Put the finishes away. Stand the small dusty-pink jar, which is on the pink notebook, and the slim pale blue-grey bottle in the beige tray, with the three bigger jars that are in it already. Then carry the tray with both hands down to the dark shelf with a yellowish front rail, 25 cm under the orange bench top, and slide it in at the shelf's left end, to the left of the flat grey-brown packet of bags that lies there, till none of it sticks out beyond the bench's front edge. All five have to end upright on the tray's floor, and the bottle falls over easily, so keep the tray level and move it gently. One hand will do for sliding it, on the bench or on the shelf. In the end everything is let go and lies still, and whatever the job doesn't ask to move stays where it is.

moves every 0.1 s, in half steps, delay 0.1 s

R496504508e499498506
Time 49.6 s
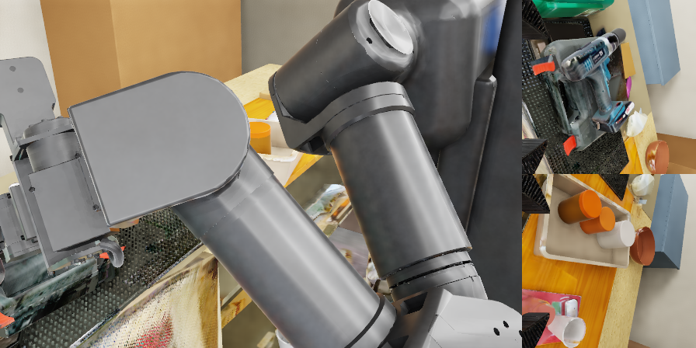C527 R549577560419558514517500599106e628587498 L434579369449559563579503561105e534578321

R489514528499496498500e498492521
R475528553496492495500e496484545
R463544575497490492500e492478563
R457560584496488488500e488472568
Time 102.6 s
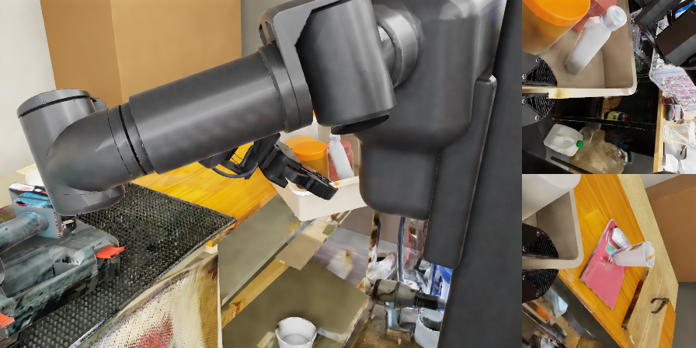C527 R546617546471550582595509529011e647562495 L535617466576559528530507405006e450557373

R534504482500506497490 L515502484497508500495
R536506481499506496490 L515502484496508498495
R536504481499506496490e513484460 L515502484496508498495
R528504484499506496490e511488462 L512504486497508500495
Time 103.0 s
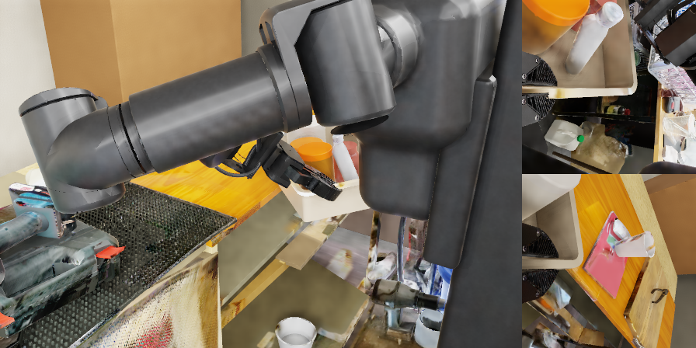C527 R551617544474549583596509525011e649560491 L537616464577559524526506404006e450557374

R527506485499506496490 L510504487497506500495
R530504483500506497490 L513504488497506500495
R536504481499506498490 L517504485499508498495
R536506481498506497490 L518502484499508498495
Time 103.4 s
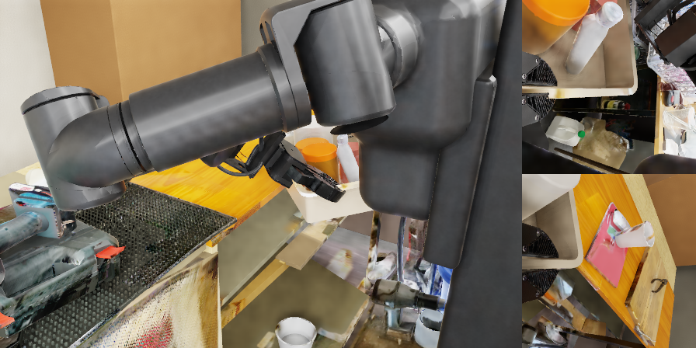C527 R556617542478549584597509521011e651558485 L538616463578559521522507403006e450557376

R536506481499506496490 L517504485496508498495
R528504484 L513504488496506498495
R528506484499504496490 L515504487497506500495
R530506483499504496490e507478470 L515504487497506500495
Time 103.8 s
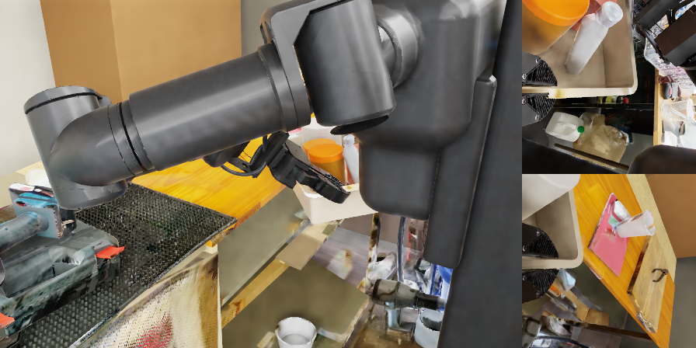C527 R561617540481549585598509517012e652554481 L540616462579559518518506402006e450558377

R534506482498504497490e508474467 L519502486497508500495
R537506483498506497490 L519502486497508500495
R537506483499506496490 L518504487497508500495
R528506484 L515504487497506500495
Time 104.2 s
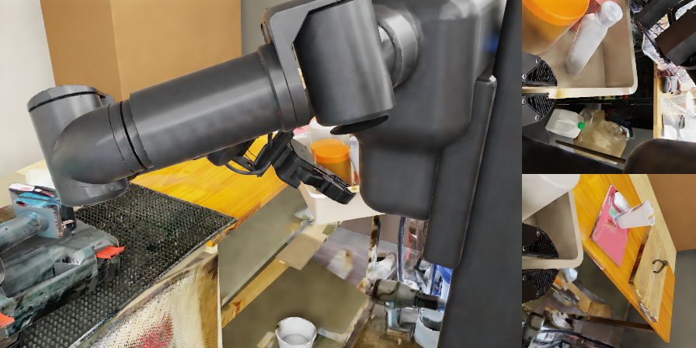C527 R566617538484550585599509513012e654550477 L543616461579559515514507401006e450558379

R528506484499504496490 L515504487496506498495
R531506482 L517504485496506498495
R536508481498504497490 L521504485497506500495
R537508480498506497490 L521506485497506500495
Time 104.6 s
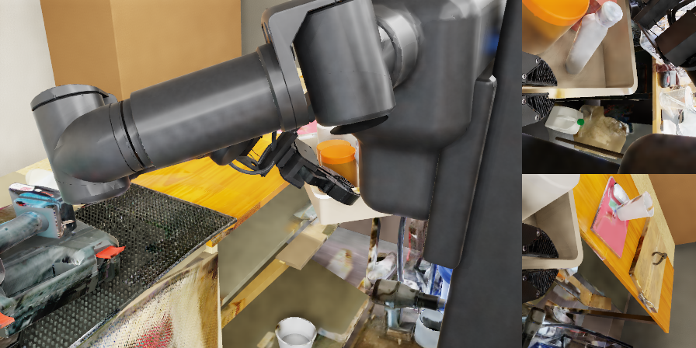C527 R571617536486549586599509511012e654547474 L545616460580559513511506401006e450558381

R537508480499506496490 L521506485497508500495
R525508484 L515506487496506498495
R524512485 L517508485
R528514484498502497490 L519512486497504500495
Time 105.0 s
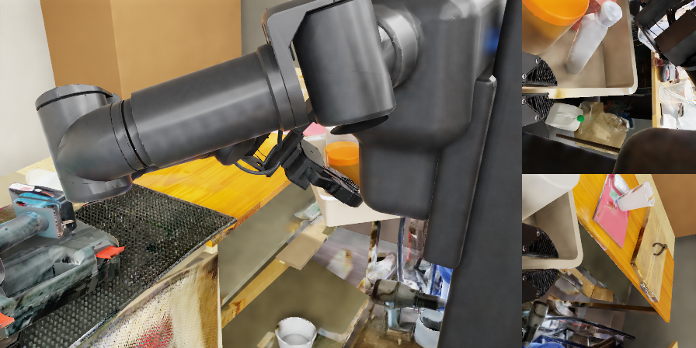C527 R576617535489549586599509508012e655544471 L547617459580559510508506401006e451559382

R534516482499504496490 L524516485
R533516481 L524516485497506500495
R533516481498502497490e502486496 L523514483496506498495
R525512484e501488502 L517510485
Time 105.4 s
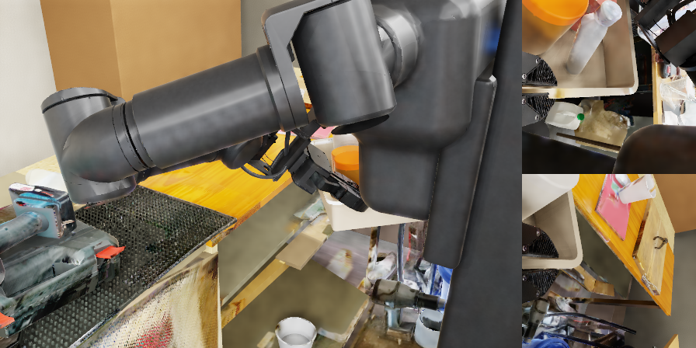C527 R581619533491549587599510505012e655543469 L551619458580559509506507400006e451560384

R518520487 L513518488
R513528488 L513528488
R515534487 L515532487
R514534489 L515532487
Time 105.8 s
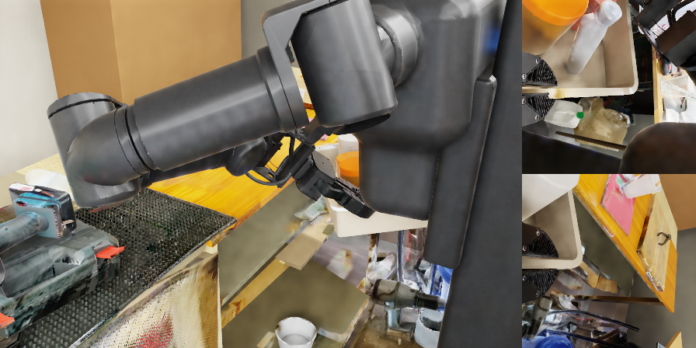C527 R583623532491549586599509505012e655543469 L553623457580559508505506400006e452562385

R514532489 L516532488
R512524489 L513524488
R509526488 L510524487
R507530490 L509528488
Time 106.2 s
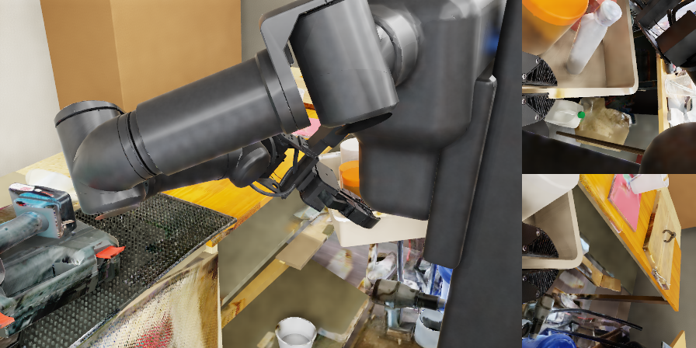C527 R585628531491550586599509505012e654546468 L554628457580559508506506400006e453565386

R509534488 L510532487
R510532490 L512532489
R510534490 L512532489
R506522491 L509522488
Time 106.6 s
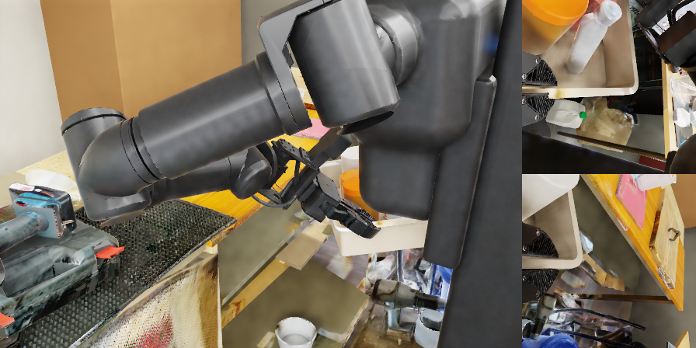C527 R586634531491550586599509505012e653550467 L555633456580559508506506400006e455567386

R503522490 L508522487497500500495
R502528489 L506526488
R502534489498498497490 L507532485
R502534489 L508532487496500498495
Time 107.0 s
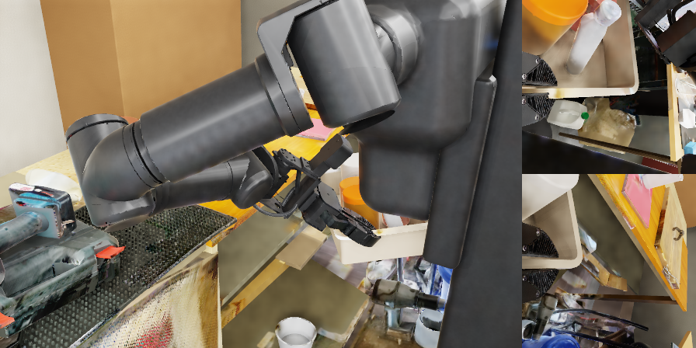C527 R586638531491550586599509505012e652553466 L555638456580559509506507400006e456569386

R502534489499496496490 L508534487
R502528489 L508526487
R497526490 L505524486497498500495
R493526490499496498490 L505526486
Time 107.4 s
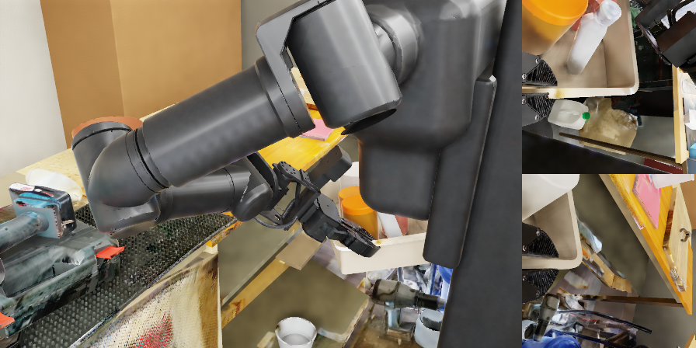C527 R585643531490550586599508506012e651557466 L555643455580559510507506400006e457572386

R490530490499494498490e494520512 L504530485499498498495
R490532490499494498490e493522515 L504530485499498498495
R490532490498494497490 L504530485496496498495
R494526489 L504522485
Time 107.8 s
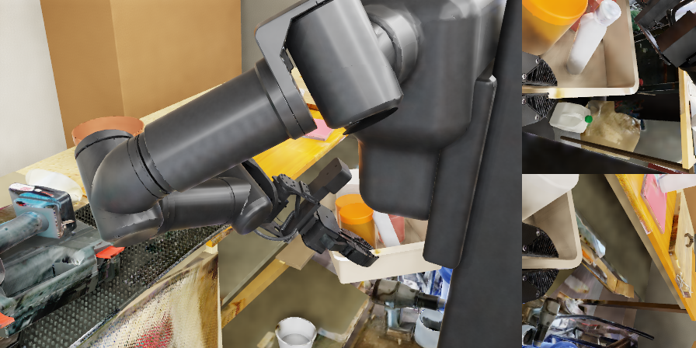C527 R582648531488549586599509509012e649562467 L555648455580559512510507401006e458574384

R490524490498496497490 L502520486497498500495
R486524491499494498490 L499522486497496500495
R483526490498492497490 L501524484
R483528490498492497490 L501524484496496498495
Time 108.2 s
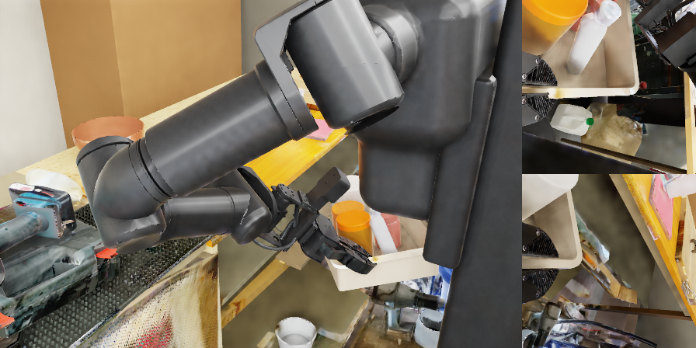C527 R579652531485549586599509512012e647565468 L554652454579559515513506401006e459575382

R481526491498492497490 L501526484497496500495
R490518490498494497490 L504518485
R488516491500494497490 L502514486497498500495
R481518491500492497490 L502516486499496498495
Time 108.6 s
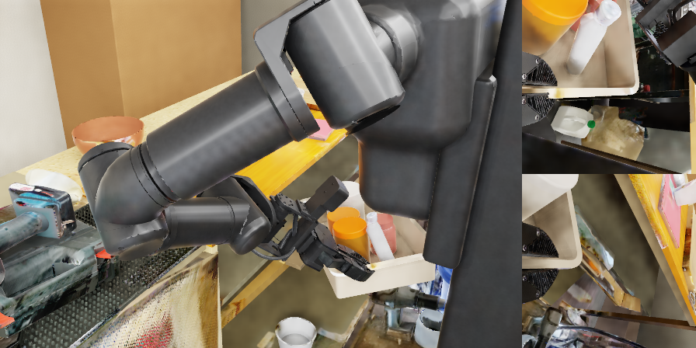C527 R576656531482550585598509515012e646569469 L553656454579559517516506402006e460576381

R478522491498492497490 L501518484498494497495
R478522491498492497490 L501518484496494498495
R478522491499492498490 L501518484497494500495
R483516490499492498490 L502516486
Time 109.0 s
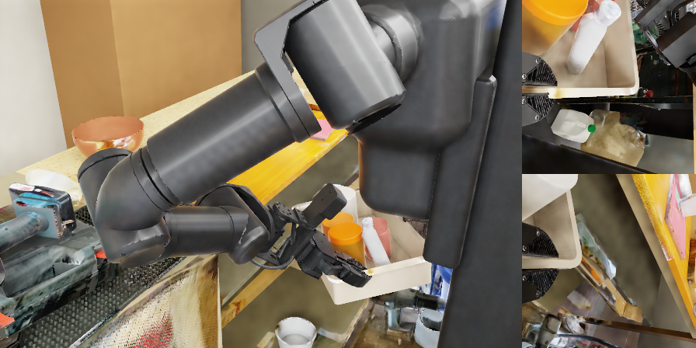C527 R571659531478549584598509520012e644572470 L552659453578559521521507403006e460577378

R484516489499492496490 L502514486496496498495
R480516490499492496490 L502514486496494498495
R476518491498490497490 L499516486497494500495
R476518491498490497490 L500516487499494498495
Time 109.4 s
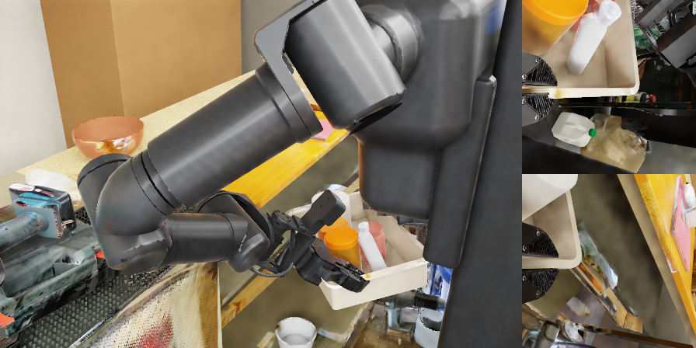C527 R567661532475549583597509524012e643574471 L551661452577559524526506404006e461578376

R476518491500490497490 L500516487499494498495
R483516490500492497490 L502512486
R483514490498494497490 L503510488496496498495
R480514490498492497490 L502510489496496498495
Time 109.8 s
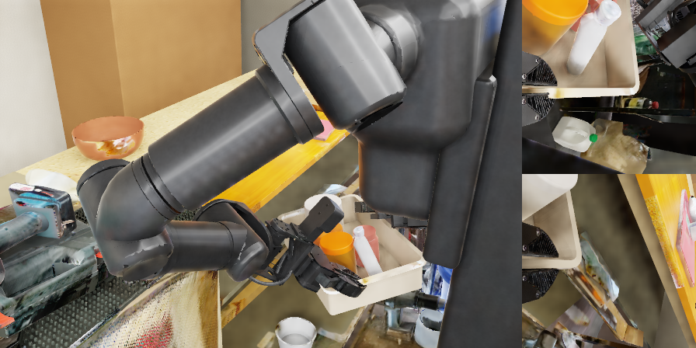C527 R562663532471549582595509529012e641577472 L550663452576559528530507405006e462578374

R476516491499490498490 L500512487497494500495
R473516490500490497490 L499514488499494498495
R474518489499490496490 L500514487499494498495
R487512490499494496490 L504508489
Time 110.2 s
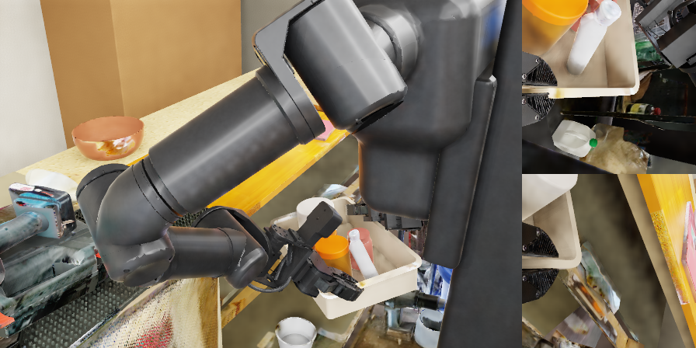C527 R556665532467549580594509533012e639579474 L548665452574559532535507406006e462579372

R487512490498494497490 L504508489496496498495
R480514490498492497490 L503510488496496498495
R474514489499490498490 L502512489499494498495
R473514490500490497490 L500512490499494498495
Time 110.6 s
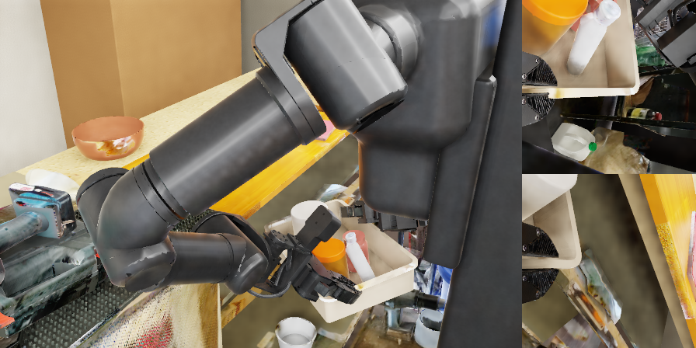C527 R552667532464550579593509537012e638581476 L547667451573559535538506408006e463579371

R474516489500490497490 L502512489497494500495
R483512490500492497490 L503508490
R483512490499492496490 L503506490498496497495
R477512489499490496490 L503508490498494497495
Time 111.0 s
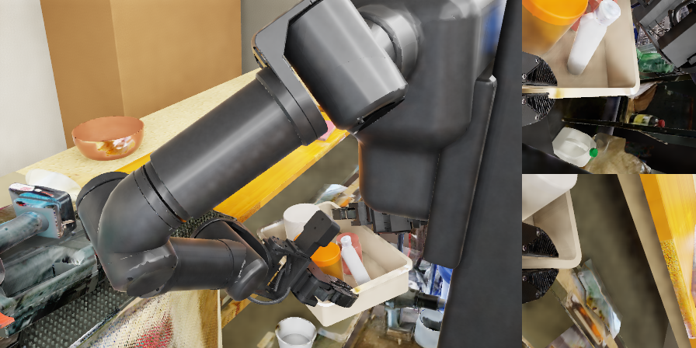C527 R547668532460549577591509541012e636583477 L546668451571559538542506410006e464580369

R473512490499490498490 L501508492499492498495
R473514490499492498490 L501510492499494498495
R474514489500492497490 L500510490499494498495
R483512490500492497490 L503506490
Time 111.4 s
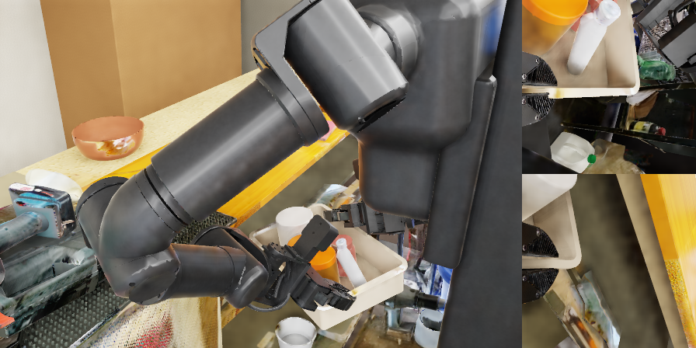C527 R541670532456549575588509546012e634585479 L544670451569559542548507412006e464580367

R483512490500492497490 L504506492496496498495
R480514490499492496490 L502508493498494497495
R474514489498490497490 L501508492499494498495
R474512489499490498490 L501508492499494498495
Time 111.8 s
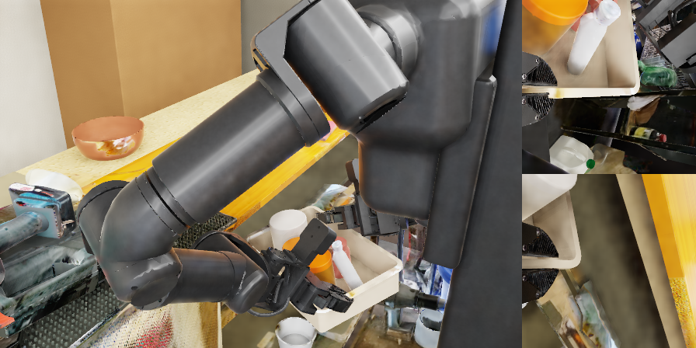C527 R536671532453550573586508550012e632587480 L543671451567559545551506414006e465580366

R474512489500490497490 L501508494499494498495
R483512490500492497490 L504506492
R482512489500492497490 L504506492499496498495
R479512488500492497490 L502508493499494498495
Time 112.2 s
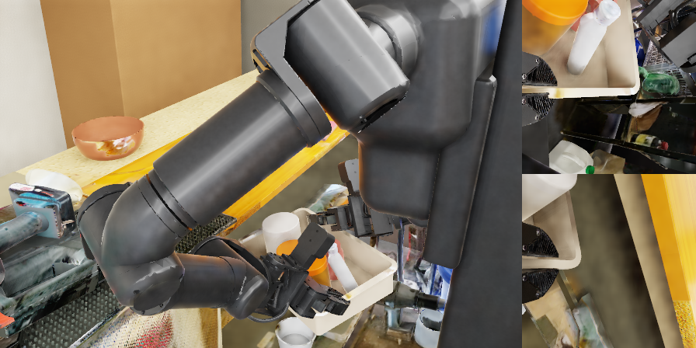C527 R531673531449549570583509554012e630589482 L542673451565559548555506417006e466581364

R474514489500490497490 L502508493498492497495
R474514489500490497490 L504508495498492497495
R474514489499490496490 L501508494499494498495
R487510490499494496490 L504504495
